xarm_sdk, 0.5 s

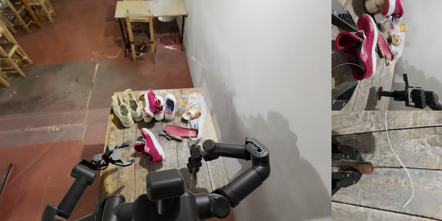R 263 -210 24, -14 0 -99, 2 -100 -1, 24. L 386 174 158, 34 -86 -37, -93 -36 0, 108. Camera -100 -10 1292, 57 -3 -82, -9 -100 -2
right.set_servo_cartesian([262.7, -209.8, 24.2, -179.6, 7.9, 1.3])
right.set_gripper_position(186)
left.set_servo_cartesian([385.9, 174.4, 158.3, -179.9, -68.1, -68.7])
left.set_gripper_position(850)

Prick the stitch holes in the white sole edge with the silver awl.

right.set_servo_cartesian([262.1, -210.2, 16.4, -179.7, 7.8, 1.2])
right.set_gripper_position(0)
left.set_servo_cartesian([385.9, 174.4, 159.5, -179.5, -68.3, -69.2])
